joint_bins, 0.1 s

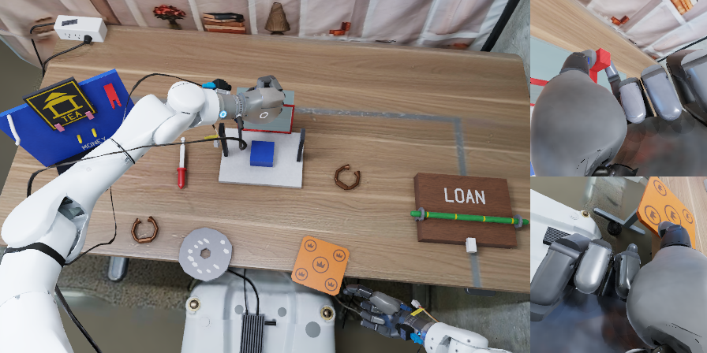R joints -117 -64 16 -118 87 -28 4, 250 -216 3, 25 97 -5, 8 3 100, 37, tips -62 -141 232, -61 -190 232, -28 -136 138, -7 -141 132, 7 -153 121. L joints -3 36 66 -81 129 -26 31, 708 14 182, 94 -3 -34, -3 -100 0, 14, tips -60 155 218, -61 180 218, -32 148 126, -15 158 120, 5 161 111. Camera 110 -17 1036, 39 2 -92, 5 -100 0

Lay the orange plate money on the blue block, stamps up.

134 128 121 125 129 128 121 97 128 128 128 128 128 128 128 128 128 128 128 128 128 128 128 128 128 128 128 128 128 128 28 128 128 128 128 128 128 128 128 128 128 128 128 128 128 128
